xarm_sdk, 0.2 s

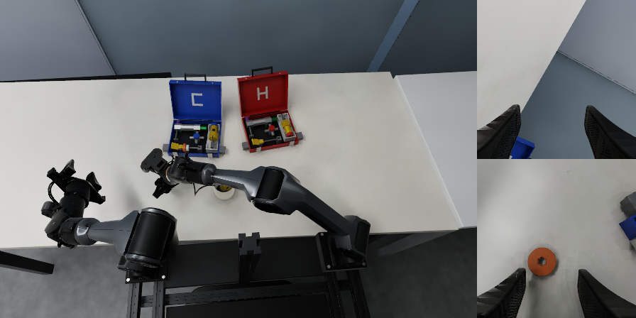R 255 243 31, 29 37 -88, 81 -59 1, 50. L 226 460 175, 90 27 -35, 19 48 86, 60. Camera -153 26 922, 47 -3 -88, -5 -100 0
right.set_servo_cartesian([255.2, 242.6, 31.3, 179.2, -28.3, 54.0])
right.set_gripper_position(426)
left.set_servo_cartesian([226.3, 460.3, 175.3, 112.1, 22.5, 115.7])
left.set_gripper_position(515)

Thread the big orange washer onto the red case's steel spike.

right.set_servo_cartesian([250.3, 250.1, 45.0, 179.8, -29.9, 54.4])
right.set_gripper_position(429)
left.set_servo_cartesian([226.3, 460.4, 175.3, 112.1, 22.5, 115.7])
left.set_gripper_position(513)
